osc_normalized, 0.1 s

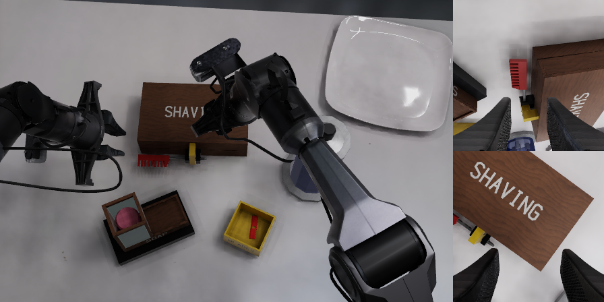R 426 -9 149, 27 21 -94, 61 -79 0, 49. L 369 180 116, 20 -42 -89, 98 5 19, 29. Camera 8 -37 985, 38 3 -92, 8 -100 0

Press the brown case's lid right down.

[0.000, 0.000, 0.000, 0.000, 0.000, 0.000, 0.00, 0.000, 0.011, 0.013, 0.000, 0.000, 0.000, 0.44]
